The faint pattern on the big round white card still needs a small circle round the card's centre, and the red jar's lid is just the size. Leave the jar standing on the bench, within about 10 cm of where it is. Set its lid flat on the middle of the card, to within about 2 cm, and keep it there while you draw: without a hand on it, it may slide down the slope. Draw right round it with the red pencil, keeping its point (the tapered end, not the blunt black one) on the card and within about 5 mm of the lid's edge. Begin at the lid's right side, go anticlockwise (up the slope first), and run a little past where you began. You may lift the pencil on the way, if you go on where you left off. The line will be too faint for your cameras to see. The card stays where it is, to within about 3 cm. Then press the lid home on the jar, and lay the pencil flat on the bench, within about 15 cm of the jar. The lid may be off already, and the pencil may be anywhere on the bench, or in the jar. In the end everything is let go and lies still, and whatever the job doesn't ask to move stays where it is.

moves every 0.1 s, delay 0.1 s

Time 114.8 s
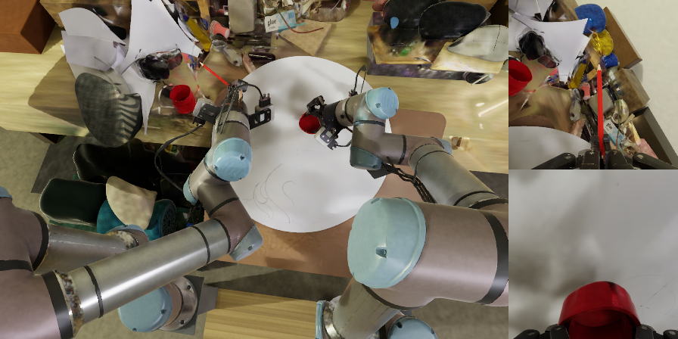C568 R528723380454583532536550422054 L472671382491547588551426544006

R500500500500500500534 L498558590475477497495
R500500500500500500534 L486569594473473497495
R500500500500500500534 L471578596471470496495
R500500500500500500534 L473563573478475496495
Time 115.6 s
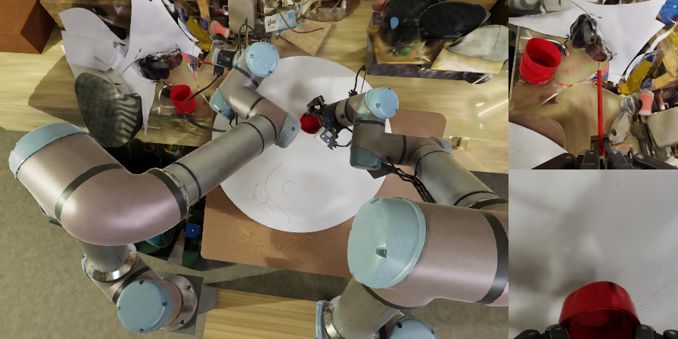C568 R528723380454583532536550422054 L464700420464577553521451585006

R500500500500500500534 L438572544479470495495
R500500500500500500534 L433572535480470495495
R500500500500500500534 L431570527481470496495
R500500500500500500534 L427571521481469496495
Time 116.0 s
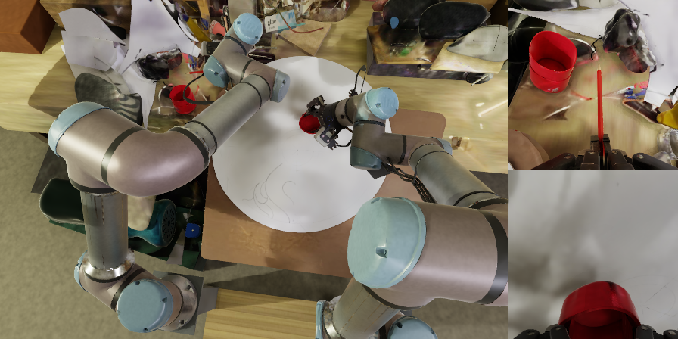C568 R528723380454583532536550422054 L448719433457586526495469595006

R500500500500500500534 L426569515482469496495
R500500500500500500534 L432562509483471497495
R500500500500500500534 L443551504486476497495
R500500500500500500534 L458538501490482498495
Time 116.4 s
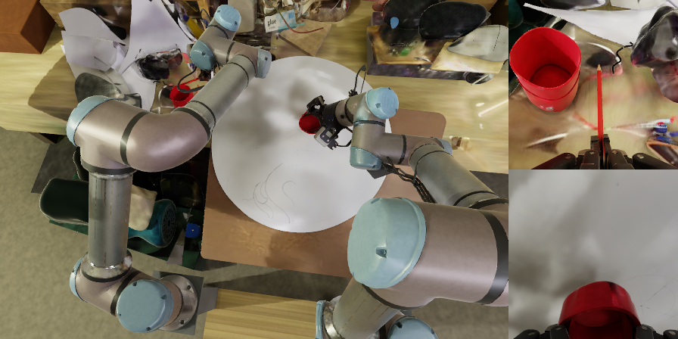C568 R528723380454583532536550422054 L431735437456590502471484594006

R500500500500500500534 L473525500494488499495
R500500500500500500534 L484515500496493499495
R500500500500500500534 L492508500498496499495
R500500500500500500534 L497505500
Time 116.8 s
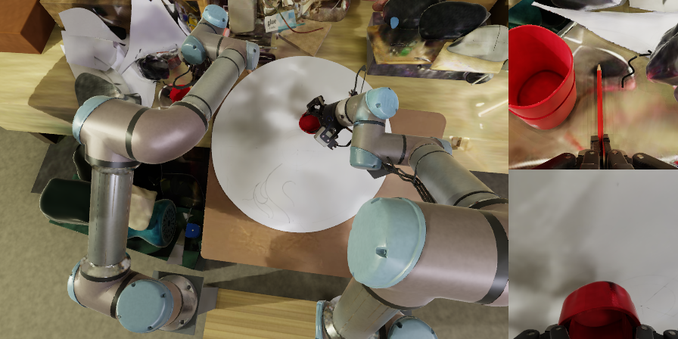C568 R528723380454583532536550422054 L423742437457590491459490591006

R500500500500500500534 L499503500
R500500500500500500534 L500502500
R500500500500500500534
R500500500500500500534
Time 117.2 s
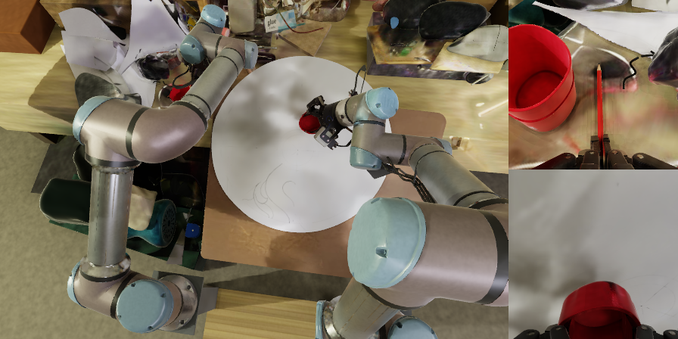C568 R528723380454583532536550422054 L422742437458590489458491590006

R500500500500500500534 L501500500500500500540
R500500500500500500534 L501500500500500500540
R500500500500500500534 L501499500500500500540
R500500500500500500534 L501498500500500500540
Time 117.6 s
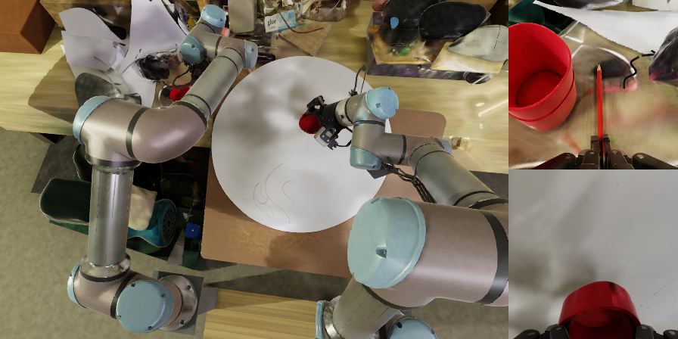C568 R528723380454583532536550422054 L422743437458590489458491590012

R500500500500500500534 L502493501500500500540
R500500500500500500534 L503488501500500500540
R500500500500500500534 L504483501500501500540
R500500500500500500534 L504480501500501500540
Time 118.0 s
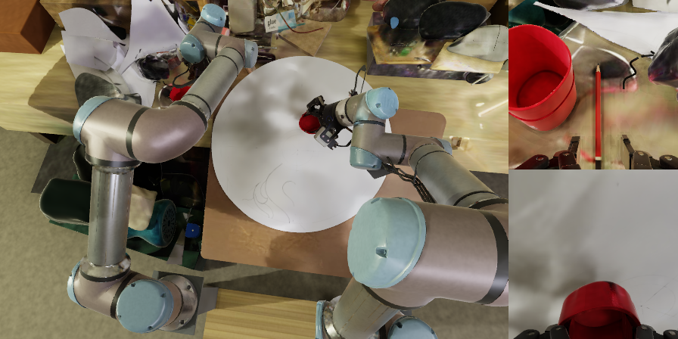C568 R528723380454583532536550422054 L422742437458590489458491590051

R500500500500500500534 L505477501501501500531
R500500500500500500534 L505476502501500500516
R500500500500500500534 L505476502
R500500500500500500534 L505475502
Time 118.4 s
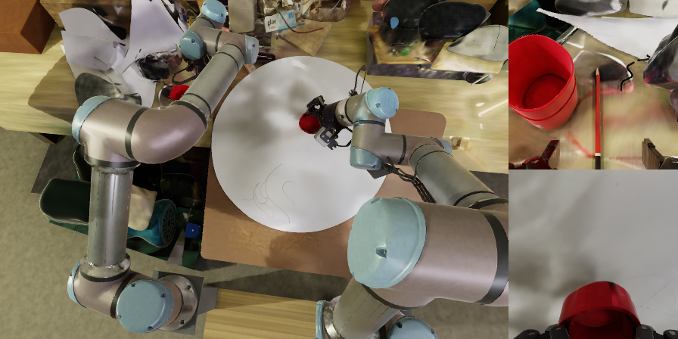C568 R528723380454583532536550422054 L423738437458590489458491590086

R500500500500500500534 L505475502
R500500500500500500534 L505475501
R500500500500500500534 L504480501
R500500500500500500534 L503485501
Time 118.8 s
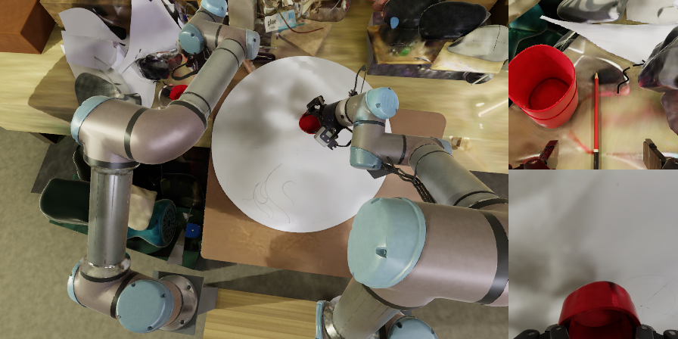C568 R528723380454583532536550422054 L424732438458590489458491590088

R500500500500500500534 L502490501
R500500500500500500534 L501493501
R500500500500500500534 L501495500
R500500500500500500534 L501496500
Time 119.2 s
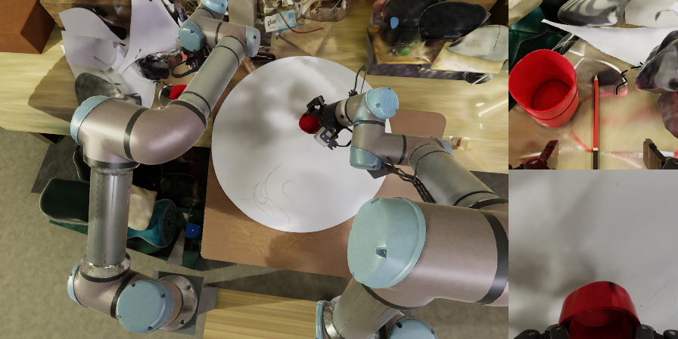C568 R528723380454583532536550422054 L425730438458590489458491590088

R500500500500500500534 L501497500
R500500500500500500534 L500498500
R500500500500500500534
R500500500500500500534
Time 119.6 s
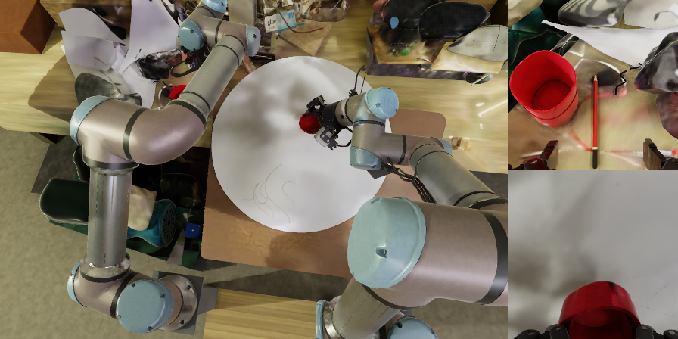C568 R528723380454583532536550422054 L425729438458590490458491590088

R500500500500500500534
R500500500500500500534
R500500500500500500534 L501501498498500499500
R500500500500500500534 L504501491495499497500
R500500500500500500534 L508500481490498493500
R500500500500500500534 L514498468484496488500
R500500500500500500534 L520494455478494483500
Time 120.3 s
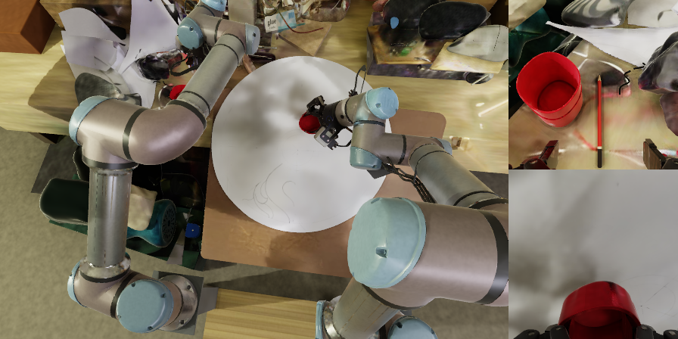C568 R528723380454583532536550422054 L426729435461591485457497590088

R500500500500500500534 L527486443473492478500
R500500500500500500534 L535475434469489473500
R500500500500500500534 L542462428466486469500
R500500500500500500534 L548448426464482466500
